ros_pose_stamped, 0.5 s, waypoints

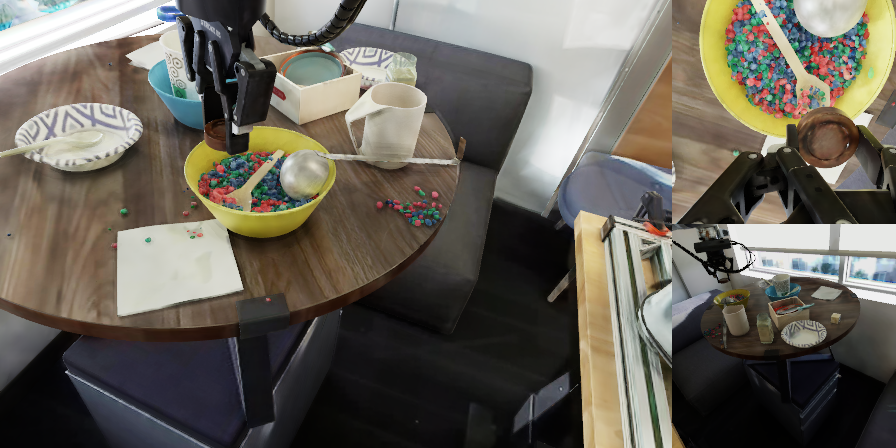R 589 187 136, 1 3 -100, -86 52 1, 44. Camera 362 524 382, 21 -71 -67, -92 -37 10
pose: {position: {x: 0.5888, y: 0.1872, z: 0.1365}, orientation: {x: -0.491, y: 0.871, z: 0.012, w: 0.010}}
gripper: {position: 0.0436}

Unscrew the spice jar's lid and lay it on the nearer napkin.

pose: {position: {x: 0.6230, y: 0.2630, z: 0.1029}, orientation: {x: -0.544, y: 0.839, z: 0.003, w: 0.001}}
gripper: {position: 0.0042}
